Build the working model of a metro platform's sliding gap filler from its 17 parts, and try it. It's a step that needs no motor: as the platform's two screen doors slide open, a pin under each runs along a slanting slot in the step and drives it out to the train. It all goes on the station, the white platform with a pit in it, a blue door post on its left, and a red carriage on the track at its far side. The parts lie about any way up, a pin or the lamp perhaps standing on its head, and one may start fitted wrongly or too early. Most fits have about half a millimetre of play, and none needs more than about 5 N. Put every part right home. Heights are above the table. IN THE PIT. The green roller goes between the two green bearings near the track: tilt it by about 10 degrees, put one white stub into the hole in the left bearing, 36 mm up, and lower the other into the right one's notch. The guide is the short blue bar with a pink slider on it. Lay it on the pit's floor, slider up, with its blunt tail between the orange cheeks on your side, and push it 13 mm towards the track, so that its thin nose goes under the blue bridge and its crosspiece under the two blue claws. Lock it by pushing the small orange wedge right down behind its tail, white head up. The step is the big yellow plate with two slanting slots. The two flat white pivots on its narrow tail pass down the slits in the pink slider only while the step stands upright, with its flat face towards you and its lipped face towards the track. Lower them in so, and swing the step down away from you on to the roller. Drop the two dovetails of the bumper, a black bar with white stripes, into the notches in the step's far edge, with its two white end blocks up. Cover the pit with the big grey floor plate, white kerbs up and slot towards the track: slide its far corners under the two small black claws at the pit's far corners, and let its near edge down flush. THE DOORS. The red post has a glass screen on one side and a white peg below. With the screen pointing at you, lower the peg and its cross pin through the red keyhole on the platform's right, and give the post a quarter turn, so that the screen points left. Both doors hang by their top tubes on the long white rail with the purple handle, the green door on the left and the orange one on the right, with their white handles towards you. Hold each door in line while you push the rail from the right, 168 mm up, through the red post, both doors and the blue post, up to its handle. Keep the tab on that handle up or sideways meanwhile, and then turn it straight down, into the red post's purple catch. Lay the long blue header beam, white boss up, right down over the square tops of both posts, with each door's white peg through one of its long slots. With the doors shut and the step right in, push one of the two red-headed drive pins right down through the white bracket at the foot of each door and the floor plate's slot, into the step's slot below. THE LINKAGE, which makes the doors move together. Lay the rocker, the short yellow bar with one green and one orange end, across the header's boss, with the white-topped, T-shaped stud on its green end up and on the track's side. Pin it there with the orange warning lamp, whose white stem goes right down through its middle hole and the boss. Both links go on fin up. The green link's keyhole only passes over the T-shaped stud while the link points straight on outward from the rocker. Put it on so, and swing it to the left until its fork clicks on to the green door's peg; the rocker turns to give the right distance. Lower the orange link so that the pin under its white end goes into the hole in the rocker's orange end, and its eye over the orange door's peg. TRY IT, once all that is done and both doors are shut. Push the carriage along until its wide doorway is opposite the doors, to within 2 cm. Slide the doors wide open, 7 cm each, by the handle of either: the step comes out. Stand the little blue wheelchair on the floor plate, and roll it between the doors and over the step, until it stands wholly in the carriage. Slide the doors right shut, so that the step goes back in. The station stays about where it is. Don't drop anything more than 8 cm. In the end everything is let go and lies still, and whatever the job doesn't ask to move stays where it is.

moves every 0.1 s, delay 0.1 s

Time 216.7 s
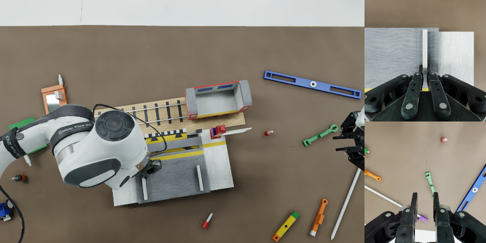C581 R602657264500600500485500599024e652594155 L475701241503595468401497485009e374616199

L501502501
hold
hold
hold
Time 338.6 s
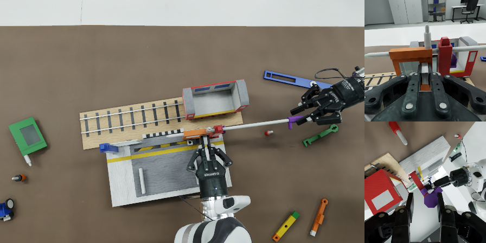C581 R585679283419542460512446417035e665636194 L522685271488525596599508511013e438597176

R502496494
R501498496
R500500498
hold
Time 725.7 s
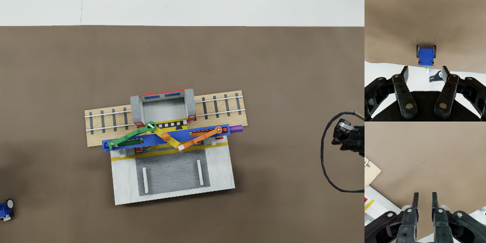C581 R602657264500600500581500442020e662603162 L356698224521571433595501530065e336624158

L503503500
L502503500
L502503501
L501503501
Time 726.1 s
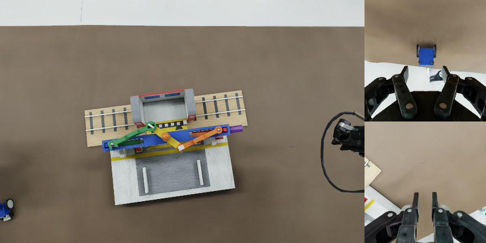C581 R602657264500600500581500442020e662603162 L356698224521571432595501530065e336623158

L501503501
L501503501
L501502502
L501502502
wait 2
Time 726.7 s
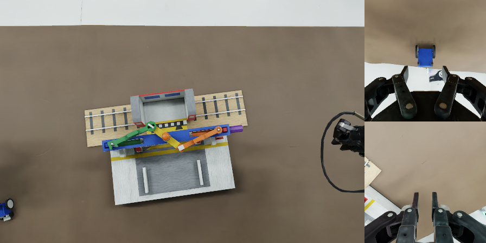C581 R602657264500600500581500442020e662603162 L357699224522570432595499530065e336624158

L499499501
L498499501
L498498501
L498498501
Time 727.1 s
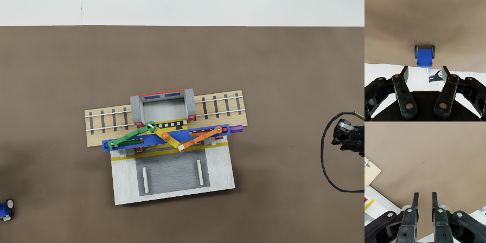C581 R602657264500600500581500442020e662603162 L357699224522570432595499530065e335625158

L501507493
L503515485
L505522479
L506527474
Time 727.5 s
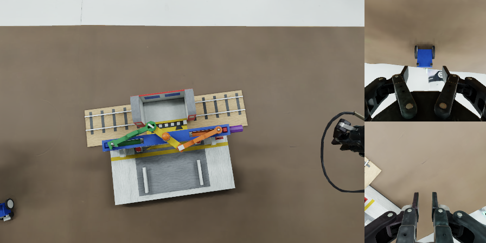C581 R602657264500600500581500442020e662603162 L357700223522570432595500531065e335625157

L506525476
L506521479
L504515486
L502510491
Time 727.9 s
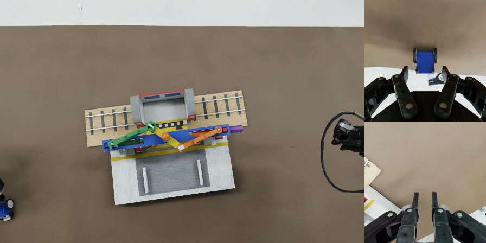C581 R602657264500600500581500442020e662603162 L359706217523570432595499532065e334626152

L501507494
L500505495
L500505495
L500504495
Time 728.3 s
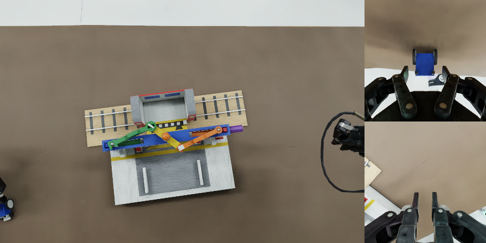C581 R602657264500600500581500442020e662603162 L359707217523570432595499531065e333627152

L500503496
L500501497
hold
hold
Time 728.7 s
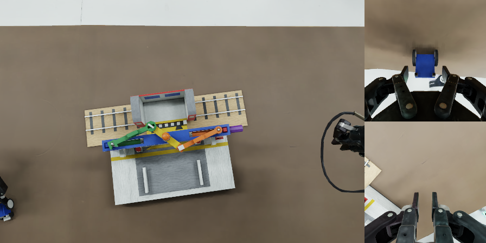C581 R602657264500600500581500442020e662603162 L360708216522570432595500530065e333627151

hold
hold
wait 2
L499500500500500500460
L499500500500500500460
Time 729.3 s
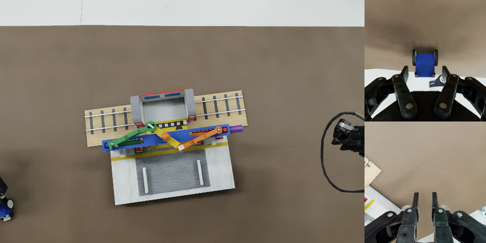C581 R602657264500600500581500442020e662603162 L360708216522571433595500531065e333627150

L499500500500500500460
L499500500500500500460
L499500500500500500463
L499500500500500500463
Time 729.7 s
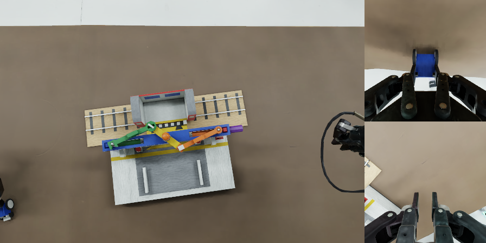C581 R602657264500600500581500442020e662603162 L360708216522571433595500530037e333626150

L499500500500500500463
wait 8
L500490500
L500479501
L505463502502503498490
L511448502504506496490
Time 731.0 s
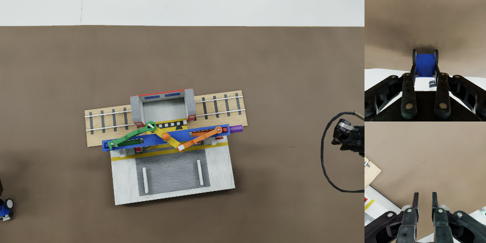C581 R602657264500600500581500442020e662603162 L359706216521571433595500530037e333626150

L527441504510514490490
L541440506516521485490
L553446506520528482490
L561452505522531480490e499499483
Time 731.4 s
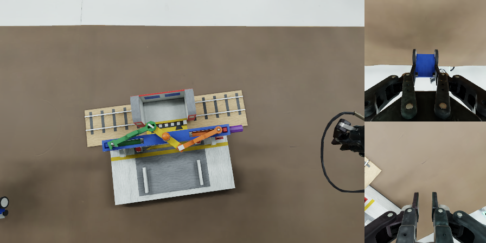C581 R602657264500600500581500442020e662603162 L366691220518578440598489516037e334623147

L566461506523534479490e494509487
L568468506524535479490
L569474506524537480490
L570477507524539480490
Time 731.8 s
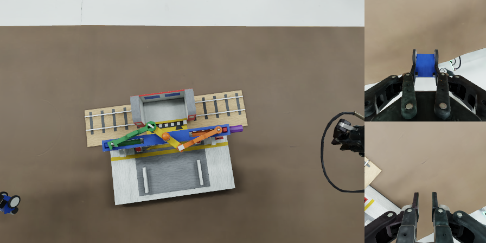C581 R602657264500600500581500442020e662603162 L383678224512589456594476477037e335621145

L570482509524541483490
L570487512525543485490
L571491513525544488490
L571493513524545491490
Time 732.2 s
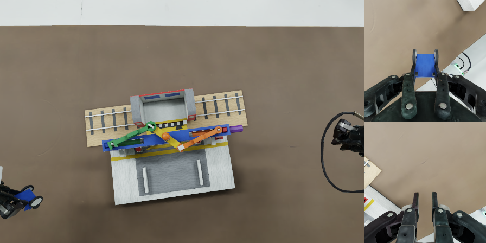C581 R602657264500600500581500442020e662603162 L402672227509596475573476436037e333626147

L570496512523546494490
L569497512523546496490
L569499512522547499490
L568500511522546502490
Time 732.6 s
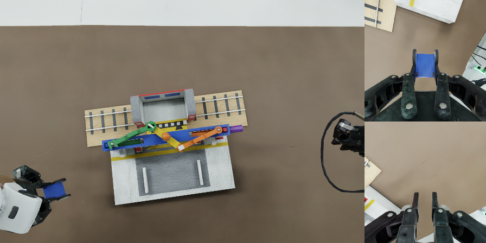C581 R602657264500600500581500442020e662603162 L422670233505600496536494407037e333630158

L568501511521546505490
L567502511521546507490
L567504512520545511490
L566506512519545514490
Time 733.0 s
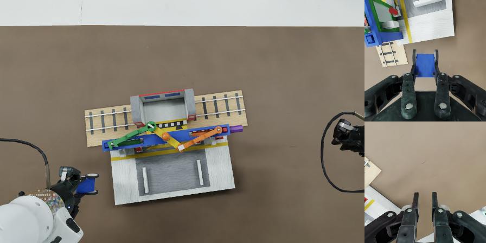C581 R602657264500600500581500442020e662603162 L444671237502598521484521403037e339630172

L565509514518543517490
L565512516518542521490
L564515517519540524490
L564516518519539527490
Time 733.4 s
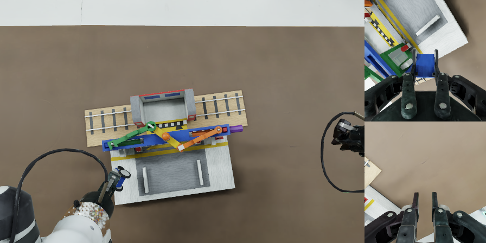C581 R602657264500600500581500442020e662603162 L462673240500593537446531422037e347627183

L563517518519537529490
L563518520519536531490
L560516522518533532490
L559515525518530532490
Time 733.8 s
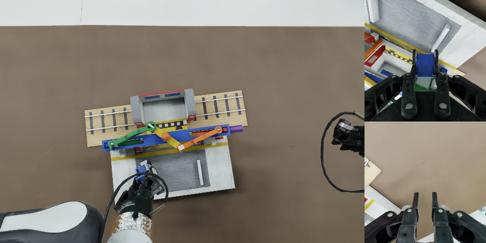C581 R602657264500600500581500442020e662603162 L480680243496584555413524457037e363618193

L550514524515523528490
L541514522513518523490
L526514519509511515490
L514514516506505509490
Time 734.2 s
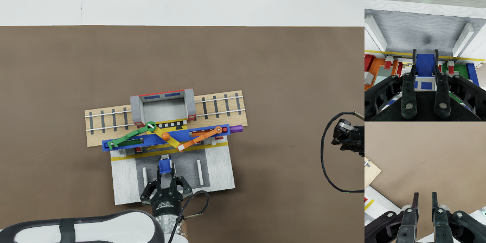C581 R602657264500600500581500442020e662603162 L495688246492574566402504483037e382610198

L505508514504502505490
L502502512503500502490
L502497510
L503495508
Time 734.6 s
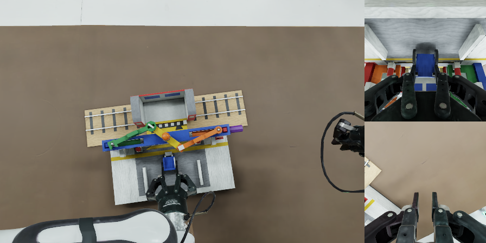C581 R602657264500600500581500442020e662603162 L496692248490572569401500486037e387608198

L503495508
L503495508
L503495507
L502496505
L502497503
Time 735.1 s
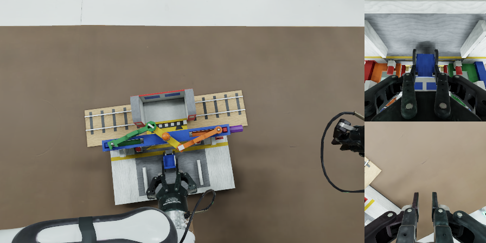C581 R602657264500600500581500442020e662603162 L496691249490571570401500486037e388608198

hold
hold
hold
L499502499
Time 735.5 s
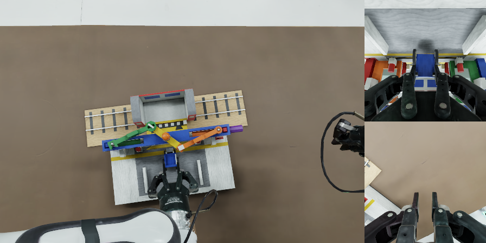C581 R602657264500600500581500442020e662603162 L497690250490570571401499486037e389606197

L499502499
L499502498
L499501498
L500501498
L499501498
L499501498
L500504497
L500507496498498498490
L500509496498498498490
L500510496498498498490
L500508496
L501506496
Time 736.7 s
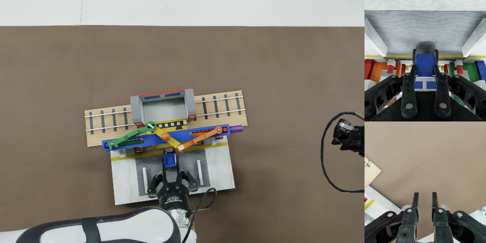C581 R602657264500600500581500442020e662603162 L497692250489570570401500485037e390606197

L501505496
L501504496
L501504496
L501504496
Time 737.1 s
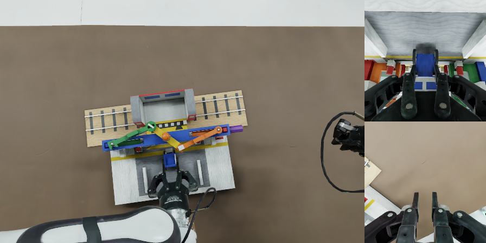C581 R602657264500600500581500442020e662603162 L497692250489571570401501484037e390606197

L500503497
L500503498
L499502498
L499502499
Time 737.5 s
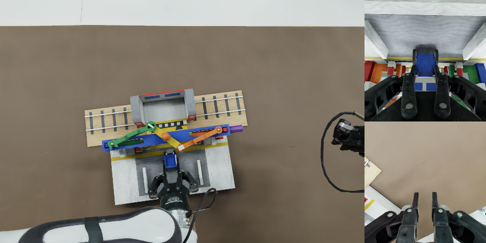C581 R602657264500600500581500442020e662603162 L497692249489571570401501484037e390607197

L499501499
L499501499
L499501499
L499501499
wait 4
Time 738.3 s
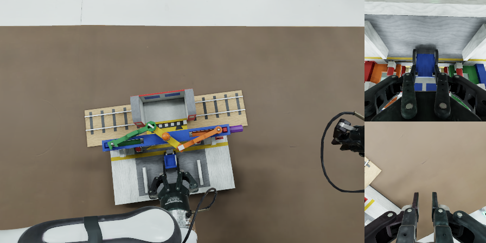C581 R602657264500600500581500442020e662603162 L497692249489571569401501484037e390607198

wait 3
L499500500
L499500500500500500514
L499500500500500500510
L499500500500500500510
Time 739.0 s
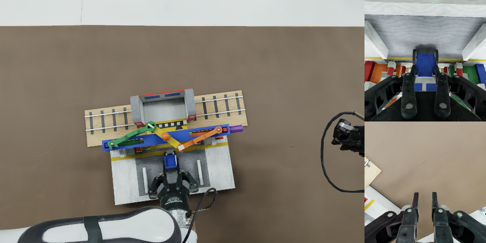C581 R602657264500600500581500442020e662603162 L497693249489571569401501484038e390607198

L499500500500500500506
L500497502
L501495503
L502494503
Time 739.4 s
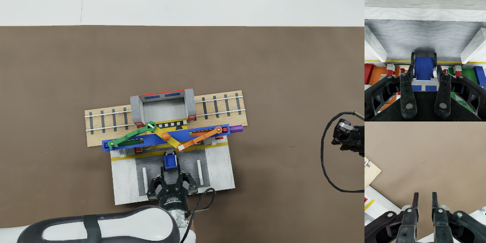C581 R602657264500600500581500442020e662603162 L496694248490572568401501484046e389608198

L502494503
L502494503
L502495503
L501495503
L500496503
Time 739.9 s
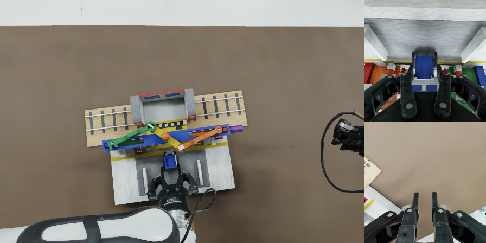C581 R602657264500600500581500442020e662603162 L497693248490572569401501484046e389608198

L500497503
L500498502
hold
hold
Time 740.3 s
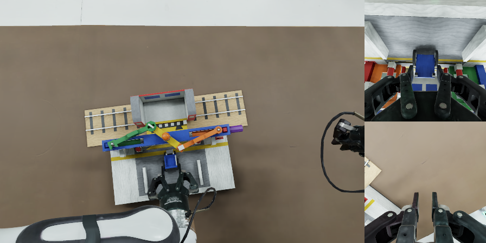C581 R602657264500600500581500442020e662603162 L497693249490572569401502484046e389608198

hold
L500491494
L501483487
L502473480
L501468474
L498481478503500502500
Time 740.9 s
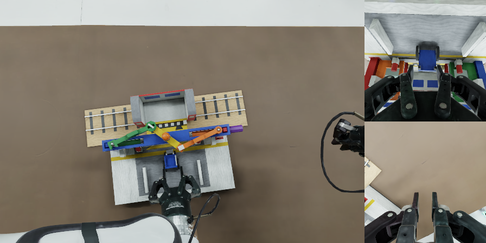C581 R602657264500600500581500442020e662603162 L499686245491571570401502484046e389606197

L496496483508500503500
L493519487516500505500
L493534488524500506500
L495537490527500505469
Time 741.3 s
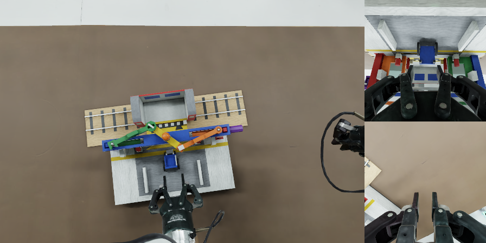C581 R602657264500600500581500442020e662603162 L499685242490565575401501486046e392603194

L497533491527500505469
L498521502520500503470
L498512511514500501486
L498505513508500500500
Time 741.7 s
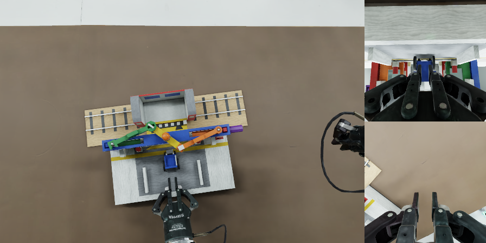C581 R602657264500600500581500442020e662603162 L498695240487547587401498486015e405599191

L498504510503500499500
L500504505
L502504501
L503504500
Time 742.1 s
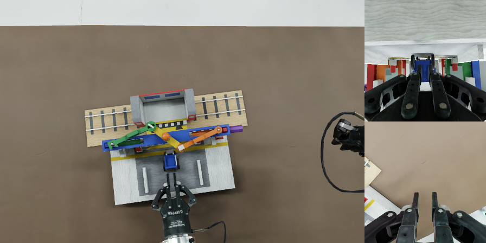C581 R602657264500600500581500442020e662603162 L497695243486542590401497486016e408598189

L503504500
L502504500
L502504499
L501503499
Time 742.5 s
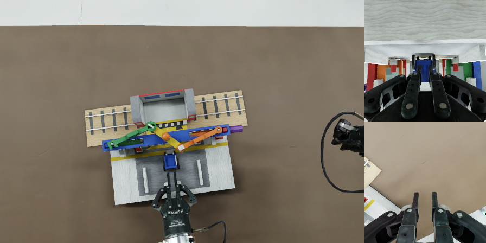C581 R602657264500600500581500442020e662603162 L497695243486542590401498486016e408598189

L501502499
L500502499
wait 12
L500500505
L500500511
L499500513
